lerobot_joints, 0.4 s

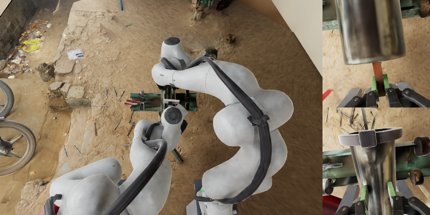R joints 8 5 18 -119 -2 123 27, 504 -40 1003, -1 0 -100, 1 -100 0, 40. L joints 24 -39 -83 -153 -46 151 -20, 329 -42 924, 36 0 -93, 1 -100 1, 15. Camera -160 12 1863, 54 -1 -84, 0 -100 1
{"right_j1.pos": 7.9, "right_j2.pos": 4.7, "right_j3.pos": 17.7, "right_j4.pos": -119.1, "right_j5.pos": -1.8, "right_j6.pos": 123.3, "right_j7.pos": 27.3, "right_grip.pos": 45, "left_j1.pos": 23.6, "left_j2.pos": -39.3, "left_j3.pos": -82.6, "left_j4.pos": -152.9, "left_j5.pos": -46.5, "left_j6.pos": 151.3, "left_j7.pos": -19.7, "left_grip.pos": 17}

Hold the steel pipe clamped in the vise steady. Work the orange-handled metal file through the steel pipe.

{"right_j1.pos": 7.9, "right_j2.pos": 5.2, "right_j3.pos": 17.7, "right_j4.pos": -119.7, "right_j5.pos": -1.9, "right_j6.pos": 124.3, "right_j7.pos": 27.3, "right_grip.pos": 46, "left_j1.pos": 27.5, "left_j2.pos": -38.0, "left_j3.pos": -84.8, "left_j4.pos": -151.5, "left_j5.pos": -46.0, "left_j6.pos": 152.6, "left_j7.pos": -18.7, "left_grip.pos": 0}
